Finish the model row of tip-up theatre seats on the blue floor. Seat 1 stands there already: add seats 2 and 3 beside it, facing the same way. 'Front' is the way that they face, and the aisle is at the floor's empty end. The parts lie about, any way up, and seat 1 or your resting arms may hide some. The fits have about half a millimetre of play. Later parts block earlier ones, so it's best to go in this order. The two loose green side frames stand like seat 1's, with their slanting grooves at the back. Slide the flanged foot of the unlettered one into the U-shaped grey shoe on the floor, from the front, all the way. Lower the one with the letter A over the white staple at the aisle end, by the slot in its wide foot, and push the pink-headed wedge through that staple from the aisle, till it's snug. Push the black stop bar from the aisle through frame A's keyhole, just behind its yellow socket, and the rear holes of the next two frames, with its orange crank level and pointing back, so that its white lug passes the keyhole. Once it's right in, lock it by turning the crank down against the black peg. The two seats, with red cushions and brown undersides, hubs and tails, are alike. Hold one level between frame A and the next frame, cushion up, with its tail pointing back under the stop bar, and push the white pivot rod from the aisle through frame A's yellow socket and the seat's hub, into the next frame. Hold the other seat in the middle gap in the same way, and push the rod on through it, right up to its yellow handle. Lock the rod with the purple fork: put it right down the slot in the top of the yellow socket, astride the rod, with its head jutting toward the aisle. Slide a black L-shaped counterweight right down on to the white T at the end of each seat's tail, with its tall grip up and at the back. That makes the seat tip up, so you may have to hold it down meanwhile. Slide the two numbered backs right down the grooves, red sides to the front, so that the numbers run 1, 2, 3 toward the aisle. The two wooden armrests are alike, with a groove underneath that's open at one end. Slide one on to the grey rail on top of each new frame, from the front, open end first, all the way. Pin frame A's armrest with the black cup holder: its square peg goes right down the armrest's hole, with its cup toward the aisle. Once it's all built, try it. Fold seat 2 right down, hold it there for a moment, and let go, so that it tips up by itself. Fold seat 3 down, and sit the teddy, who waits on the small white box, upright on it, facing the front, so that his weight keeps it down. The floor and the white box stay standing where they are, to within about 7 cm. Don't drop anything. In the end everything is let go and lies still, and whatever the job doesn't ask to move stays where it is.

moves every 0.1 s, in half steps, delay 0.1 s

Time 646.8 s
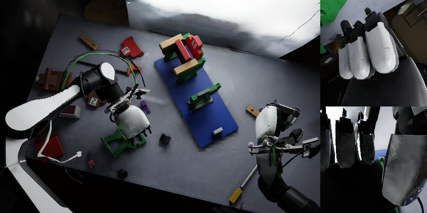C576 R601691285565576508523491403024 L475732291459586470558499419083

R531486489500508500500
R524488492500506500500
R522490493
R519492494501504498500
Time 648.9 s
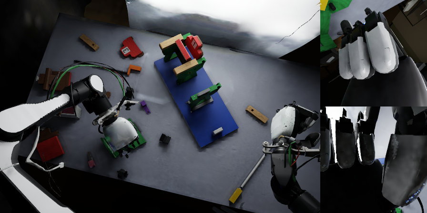C576 R610687282566575503515491402024 L465736282459586470558499419083

L501518498
L501518498
L501516498
L500512500
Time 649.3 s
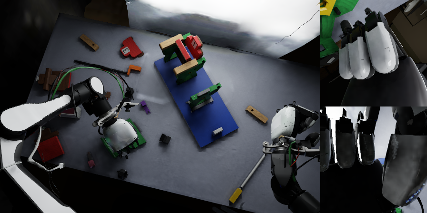C576 R610687282566575503515491402024 L464739282459586470558499419083

L502510501500498500493
L503510499500498500493
L503508499499500502460
L503504499500500500460
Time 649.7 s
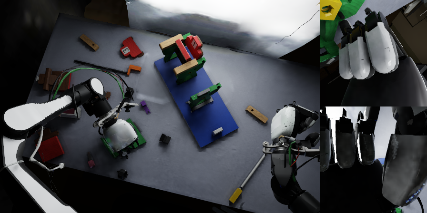C576 R610687282566575503515491402024 L464741282459586470559499419073

L503502499500500500460
L502502501500500500460
L502502501500500500460
L502502501500500500460
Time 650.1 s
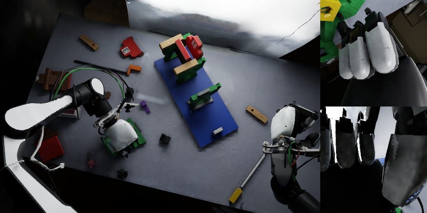C576 R610687282566575503515491402024 L465741282459586470559499419063

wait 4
L502474501
L502448501
L524434510511492492490
L545434517518486487490
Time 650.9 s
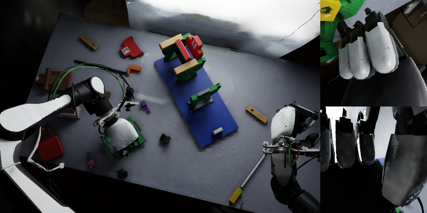C576 R610687282566575503515491402024 L466737283459586471559501420063

L559448517522482484490
L565458518525482482490
L541474508517488489490
L543472509515488488490
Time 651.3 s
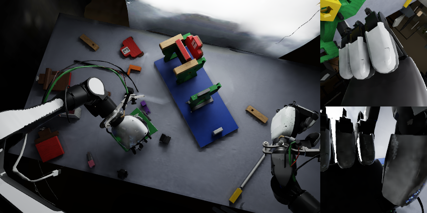C576 R610687282566575503515491402024 L476729287470594481569507428063

L552468513521486486490
L544472511517488489490
L545470510517488489490
L552466513521484486490
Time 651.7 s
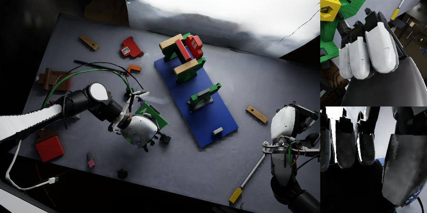C576 R610687282566575503515491402024 L485724290478597491576511435063

L541472508515488488490
L542470506517488489490
L551464511522484489490
L541468508517488489490
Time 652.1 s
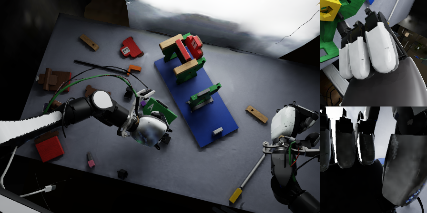C576 R610687282566575503515491402024 L494719293486599502583513445063

L544470502517490489490
L552464509524484488490
L564456511530482486490
L564456506530482486490
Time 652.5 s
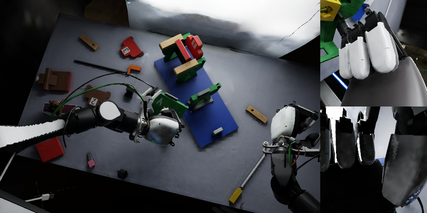C576 R610687282566575503515491402024 L503713297492598516589514457063

L564464502529482488490
L564468502529480488490
L564476499530480491490
L564484495529480492490
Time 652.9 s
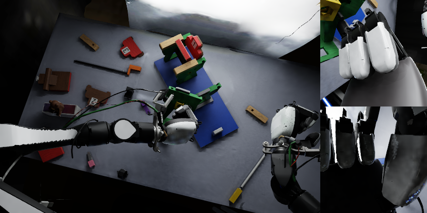C576 R610687282566575503515491402024 L515707300496593536596514475063

L565496493528478494490
L565504493527478496490
L566512489527478496490
L566518489529478497490
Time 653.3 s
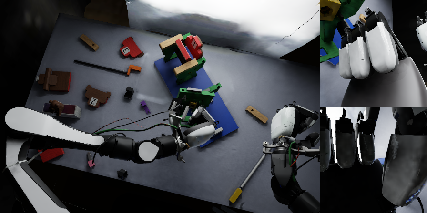C576 R610687282566575503515491402024 L526706300491585553599514495063

L565520488529478497490
L564522486527476496490
L562522485527476496490
L559520486529476497490
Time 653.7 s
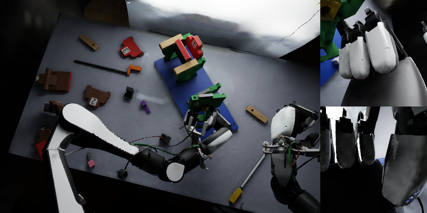C576 R610687282566575503515491402024 L536710299481573566598512515063

L552518482529476497490
L547514479529474497490
L532508485519484498490
L528504485517488498490
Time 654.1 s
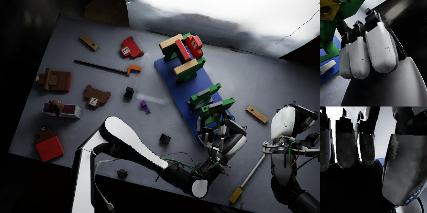C576 R610687282566575503515491402024 L545714296471561573594506532063

L522500489519484498490
L519502490519482498490
L517502489512492499490
L512504495507496499490
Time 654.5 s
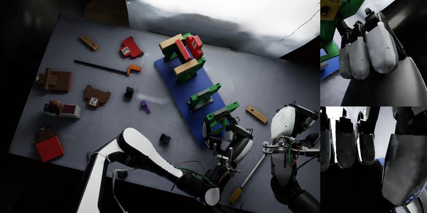C576 R610687282566575503515491402024 L549715293464554576591501542063

L504506500507498499490
L504510502506496501490
L504512502
L506512501504498500490
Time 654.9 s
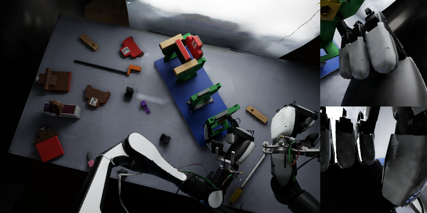C576 R610687282566575503515491402024 L550717292462552577590500545063

L504506500
hold
L503496504
L502494505
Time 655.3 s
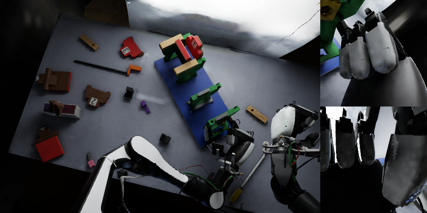C576 R610687282566575503515491402024 L550719292461551577589500545063

L502494505
L503494504
L503496504
L501496503
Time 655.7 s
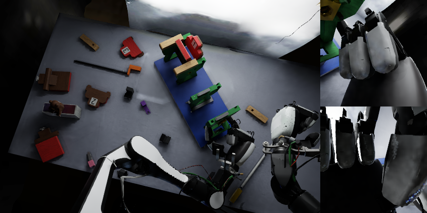C576 R610687282566575503515491402024 L550719292461551577589499545063

hold
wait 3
L502506496
L503512495501502498490
L503516495
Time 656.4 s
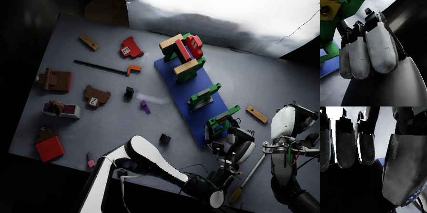C576 R610687282566575503515491402024 L550718292462550578589498545063

L500520491498502499490
L499522493
L500520496
L499520497
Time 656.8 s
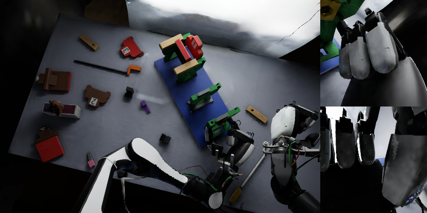C576 R610687282566575503515491402024 L551721291463551578590497544063

L498520499
L498514499
L499508497
L498508499
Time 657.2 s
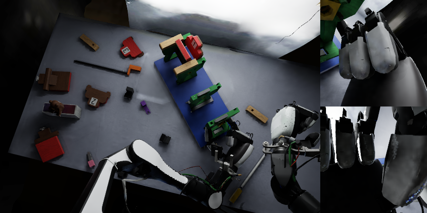C576 R610687282566575503515491402024 L551723291463550578590497544063

L498508499
L498508499
L498508499
L498506499
L498504499
L500504500
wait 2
L501506498
L499510497
L499516497
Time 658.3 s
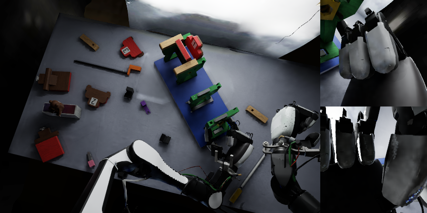C576 R610687282566575503515491402024 L551723292463550578590497544063

L501518498
L501508498
hold
L499494497
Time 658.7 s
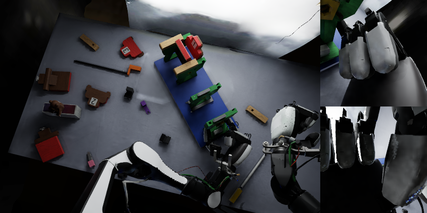C576 R610687282566575503515491402024 L551727292463551578590498544063

L499494497
L499494497
L499496497
L499496497
L499496497
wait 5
L499504502
L499510502
L499514502
L501518503
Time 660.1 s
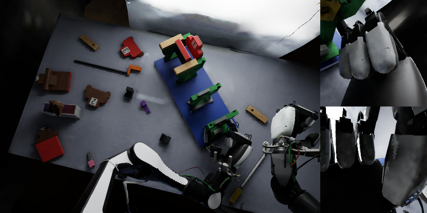C576 R610687282566575503515491402024 L551726291463550578590497544063

L501516503
L501510503
L501508503
L501508503
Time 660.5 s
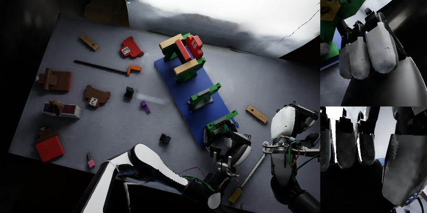C576 R610687282566575503515491402024 L551727291463550578590497544063

L501508503
L501508503
L501504503
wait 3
L500502500500500500523
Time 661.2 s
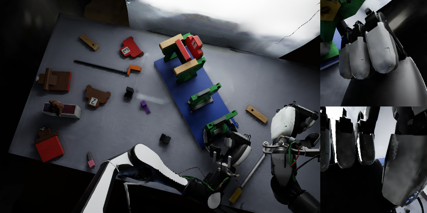C576 R610687282566575503515491402024 L551728291463551578590497544063

L500502500500502500523
L500502500500500500520
L500500500500500500512
L501500498500500500508
